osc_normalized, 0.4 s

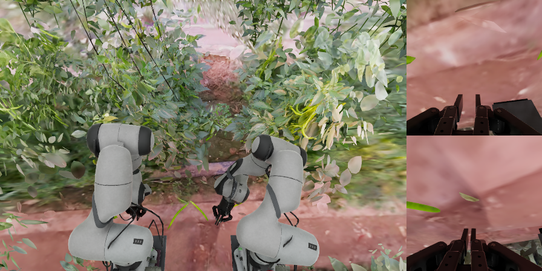R 198 -125 57, -59 37 -72, -53 -85 0, 7. L 210 337 144, -40 9 -91, -22 -97 0, 23. Camera -126 -11 1509, 54 -2 -84, -1 -100 2

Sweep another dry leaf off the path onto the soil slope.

[-0.011, -0.011, -0.139, 0.003, 0.000, 0.002, 0.83, 0.000, 0.000, 0.000, 0.000, 0.000, 0.000, 0.49]
